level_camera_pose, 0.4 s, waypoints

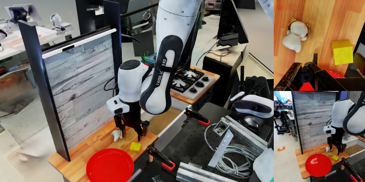R -22 687 687, 0 100 4, 92 2 -40, 68. Camera 752, 0 56 83, 100 0 0
R495672422500600504592502460068

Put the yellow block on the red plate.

R498670418500600501596500471068
